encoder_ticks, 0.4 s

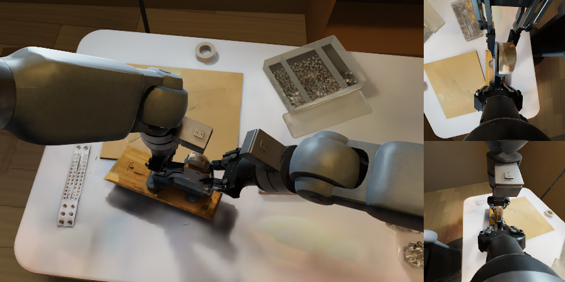R joints -122 -40 82 125 90 -26 -3, 382 8 206, 21 60 -77, 95 -30 3, 27. L joints 106 82 -58 -104 -71 23 40, 415 103 140, 0 8 -100, -95 31 2, 18. Camera 121 -19 925, 43 2 -90, 5 -100 0
655,1593,2983,3475,3070,1750,2017,27,3253,2986,1391,863,1246,2305,2498,18

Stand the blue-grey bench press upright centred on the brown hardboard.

677,1560,2974,3498,3183,1769,2147,0,3276,2961,1370,905,1355,2265,2553,0
